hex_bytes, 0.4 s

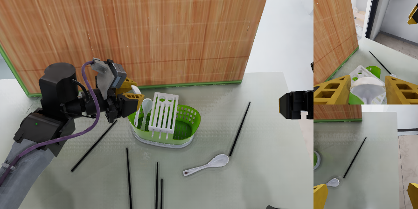R 365 534 263, -1 87 49, 100 -1 4, 93. L -55 520 291, 88 27 40, 45 -18 -87, 38. Camera 849, -1 90 44, 100 1 0

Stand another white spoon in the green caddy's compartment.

8008008008008008000007AA7B185E7E8840843FFF
